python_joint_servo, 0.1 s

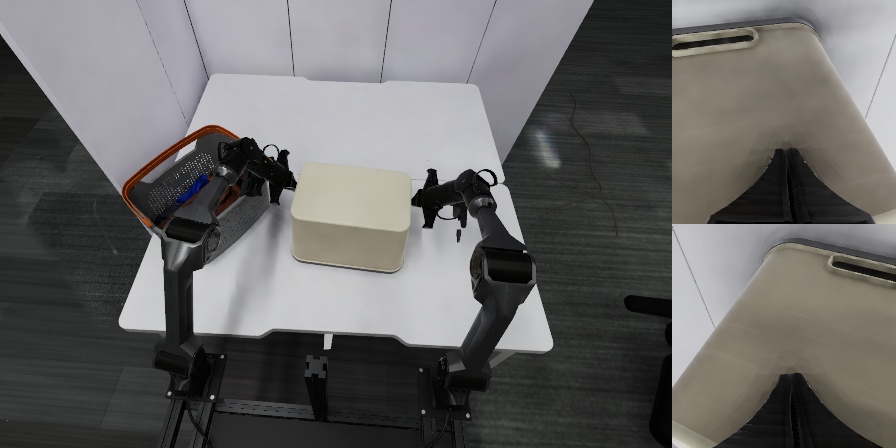R joints -1 110 -85 33 52 69, 457 -235 174, 39 43 -81, -91 7 -40, 0. L joints -10 126 -116 -28 69 -88, 491 112 177, 20 -48 -85, 96 -8 27, 0. Camera -190 -31 987, 57 2 -82, 5 -100 1
right.servo_j([-0.012, 1.917, -1.480, 0.574, 0.912, 1.209])
right.gripper.move(0.000)
left.servo_j([-0.179, 2.200, -2.028, -0.487, 1.198, -1.530])
left.gripper.move(0.000)

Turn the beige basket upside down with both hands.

right.servo_j([0.042, 1.935, -1.490, 0.634, 0.917, 1.182])
left.servo_j([-0.227, 2.209, -2.020, -0.541, 1.169, -1.503])
